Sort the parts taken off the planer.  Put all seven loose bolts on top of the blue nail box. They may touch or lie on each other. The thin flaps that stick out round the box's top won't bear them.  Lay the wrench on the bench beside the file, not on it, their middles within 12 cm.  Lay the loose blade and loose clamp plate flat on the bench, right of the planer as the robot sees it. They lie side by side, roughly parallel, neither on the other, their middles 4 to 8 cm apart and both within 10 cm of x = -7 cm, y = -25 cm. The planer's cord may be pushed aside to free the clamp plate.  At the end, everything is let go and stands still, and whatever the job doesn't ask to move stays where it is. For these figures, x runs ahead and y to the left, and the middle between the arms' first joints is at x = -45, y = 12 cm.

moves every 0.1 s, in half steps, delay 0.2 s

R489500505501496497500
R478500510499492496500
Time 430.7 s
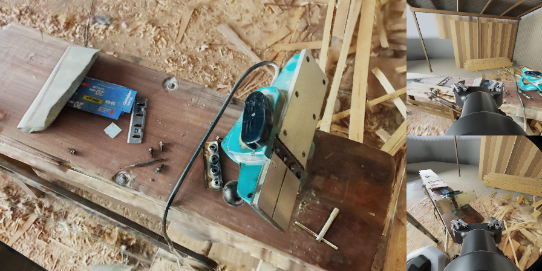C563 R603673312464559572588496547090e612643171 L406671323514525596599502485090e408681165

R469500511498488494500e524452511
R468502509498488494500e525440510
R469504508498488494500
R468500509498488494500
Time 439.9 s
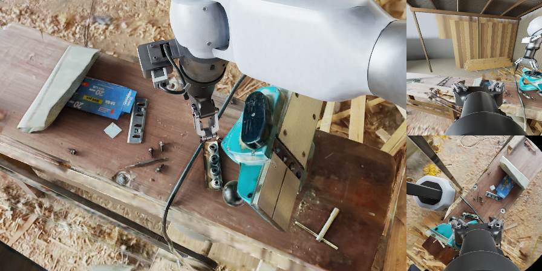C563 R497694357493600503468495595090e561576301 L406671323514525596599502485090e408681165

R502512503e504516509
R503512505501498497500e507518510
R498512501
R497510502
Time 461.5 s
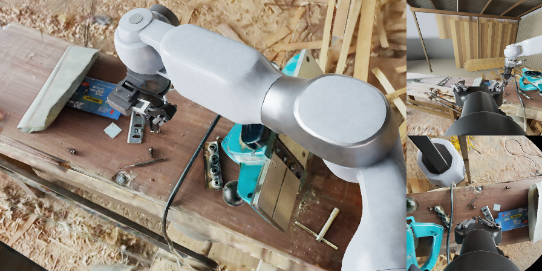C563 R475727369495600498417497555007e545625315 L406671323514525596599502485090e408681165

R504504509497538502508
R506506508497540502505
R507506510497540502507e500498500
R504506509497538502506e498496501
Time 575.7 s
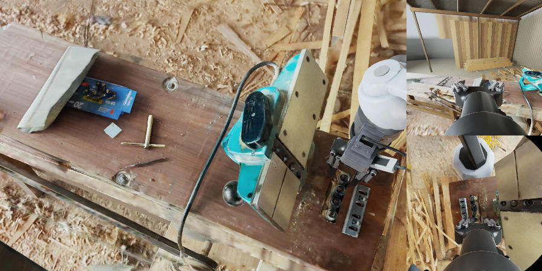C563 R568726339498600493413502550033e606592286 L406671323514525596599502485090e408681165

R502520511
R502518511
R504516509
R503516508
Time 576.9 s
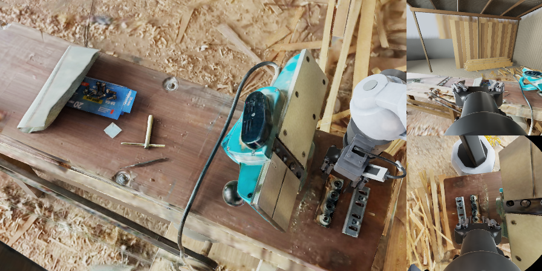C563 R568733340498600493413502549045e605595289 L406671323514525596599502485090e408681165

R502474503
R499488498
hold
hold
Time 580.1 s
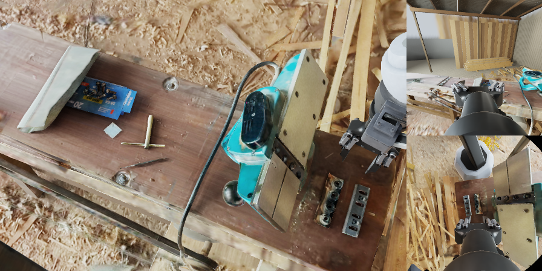C563 R572711342498600493413501550046e609586280 L406671323514525596599502485090e408681165

done
